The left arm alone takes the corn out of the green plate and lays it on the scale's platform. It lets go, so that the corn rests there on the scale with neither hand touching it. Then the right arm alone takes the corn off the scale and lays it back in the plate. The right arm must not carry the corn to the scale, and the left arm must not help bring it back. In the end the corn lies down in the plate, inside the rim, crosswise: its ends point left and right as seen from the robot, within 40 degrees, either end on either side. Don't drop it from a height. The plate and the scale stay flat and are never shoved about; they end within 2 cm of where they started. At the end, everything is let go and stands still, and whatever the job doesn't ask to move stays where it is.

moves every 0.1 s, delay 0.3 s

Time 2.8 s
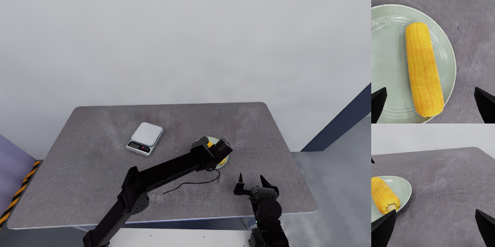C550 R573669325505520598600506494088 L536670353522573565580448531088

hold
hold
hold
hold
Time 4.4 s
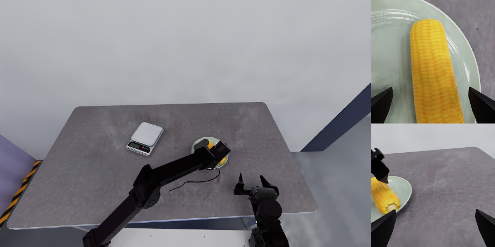C550 R573669325505520598600506494088 L538687363518573566580451533075

L503503506500501499460
L503500503500501499460
L502498501500501499460
L501500500500501500460
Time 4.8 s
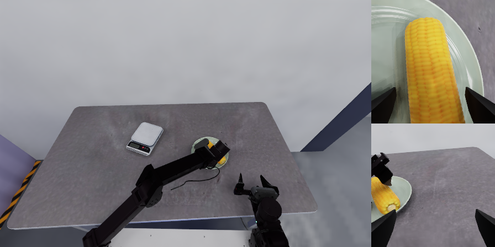C550 R573669325505520598600506494088 L539690365519573566580450532062

L501500500500501500460
L501500500500501500460
hold
hold
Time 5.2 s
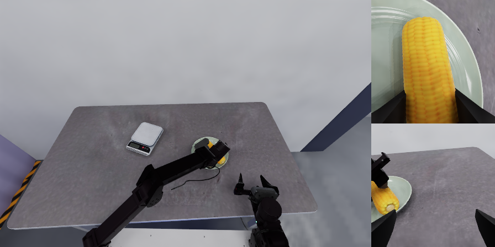C550 R573669325505520598600506494088 L540689366520573566580449532042

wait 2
L499493501
L498486501
L483473506
L469462510500498500490
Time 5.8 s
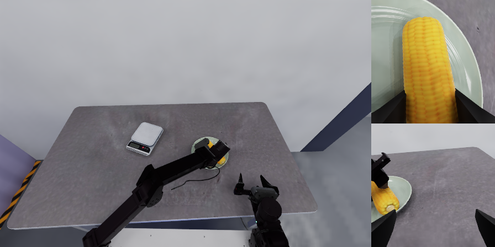C550 R573669325505520598600506494088 L540689366520573566580449532042

L453460518499494501490
L442467521498491502490
L435480519496489505490
L434484518495487505490
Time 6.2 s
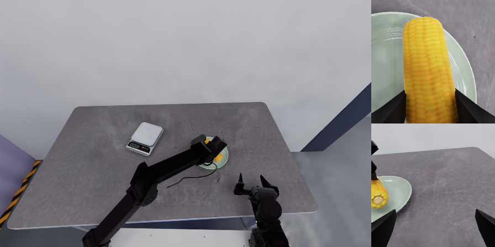C550 R573669325505520598600506494088 L533681367519574565580450533042

L434487519495485506490
L433489518495483506490
L431493518494482507490
L431493518495482507490
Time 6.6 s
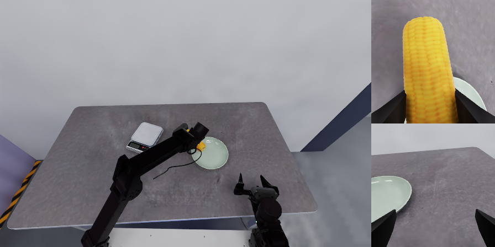C550 R573669325505520598600506494088 L509673375506578563577456547042

L431496518496483507490
L430500518496484507490
L432502519496486506490
L433505519497488505490
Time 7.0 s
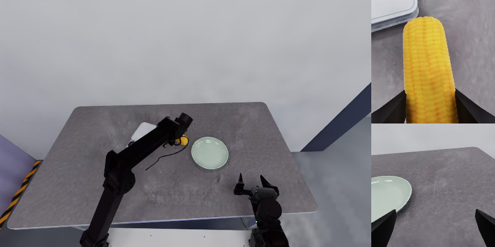C550 R573669325505520598600506494088 L485672382487582555568467565042

L443511515499493503490
L453515512500498502490
L472510510
L485505509
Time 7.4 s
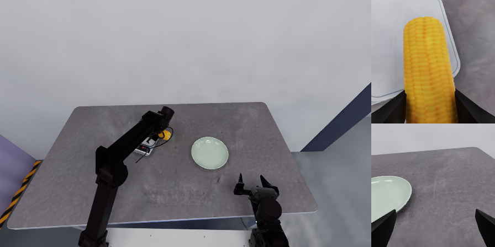C550 R573669325505520598600506494088 L460675389474584547558475578042

L494505505
L496505502
L498504500
L498502500
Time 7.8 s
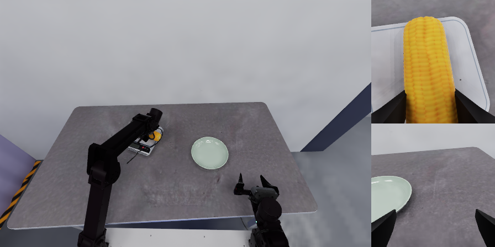C550 R573669325505520598600506494088 L449681392472584547557475578042

L498502499
L498502499
L498502499
L498502498
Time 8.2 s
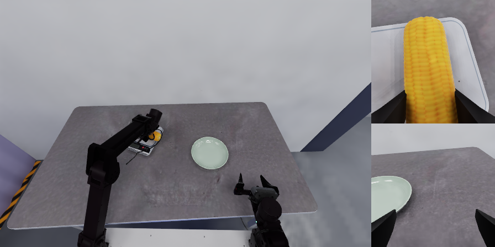C550 R573669325505520598600506494088 L449681392473583548558474577042

L499502498
L498502498
L498502499
L499501499
L499501499
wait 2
R493498504 L499501499499499501525
R486496508499498499500 L499500499499499501525
R471489518499496498500 L499500499500500501521
R458481526500494497500 L502496502
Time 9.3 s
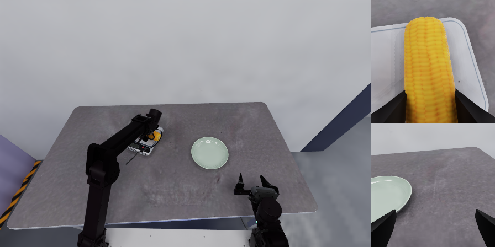C550 R573669325504521598600505494088 L449681392473583548558474577043

R447473533502491497500 L504488501503500500506
R443472537501489496500 L504483497502500500506
R439477538499485495500 L501469490501500500519
R438482537497483493500 L498458485501500500516
